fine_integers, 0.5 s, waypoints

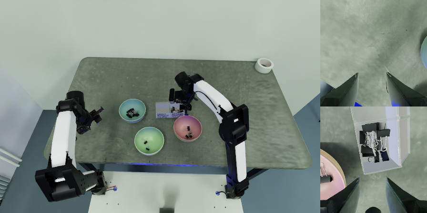R 404 -93 105, 16 1 -99, 98 -8 16, 31. L 238 345 163, 24 0 -97, 65 -74 16, 35. Camera -162 34 922, 56 0 -83, 2 -100 1
40425,-9343,10489,22327,20525,1920,3116,23833,34521,16290,28294,10907,3401,3489

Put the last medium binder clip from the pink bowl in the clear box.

34754,-11197,10359,21104,22086,1496,3580,23823,34511,16274,28297,10875,3409,3404
